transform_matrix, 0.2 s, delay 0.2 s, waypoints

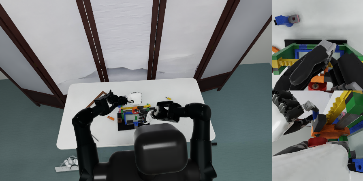R 427 26 152, 59 79 -17, 2 -22 -98, 42, tips -18 134 188, -13 186 188, -25 143 149, -46 148 144, -68 151 138. L 505 34 155, 18 8 -98, 6 -100 -7, 15, tips 45 121 189, 45 178 194, 49 130 149, 69 134 140, 89 138 129. Camera -104 41 1182, 57 -2 -82, -4 -100 -1
right matrix: 0.807 0.019 0.591 0.427 -0.573 -0.220 0.789 0.026 0.144 -0.975 -0.166 0.152; gripper: 0.042; thumb: -0.018 0.134 0.188; index: -0.013 0.186 0.188; middle: -0.025 0.143 0.149; ring: -0.046 0.148 0.144; little: -0.068 0.151 0.138
left matrix: 0.981 0.060 0.183 0.505 0.047 -0.996 0.075 0.034 0.187 -0.065 -0.980 0.155; gripper: 0.015; thumb: 0.045 0.121 0.189; index: 0.045 0.178 0.194; middle: 0.049 0.130 0.149; ring: 0.069 0.134 0.140; little: 0.089 0.138 0.129

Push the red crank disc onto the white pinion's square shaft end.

right matrix: 0.791 0.031 0.611 0.433 -0.564 -0.351 0.747 0.024 0.238 -0.936 -0.260 0.155; gripper: 0.000
left matrix: 0.983 0.048 0.178 0.500 0.036 -0.997 0.071 0.029 0.181 -0.064 -0.981 0.153; gripper: 0.000; index: 0.046 0.178 0.194; middle: 0.049 0.130 0.148
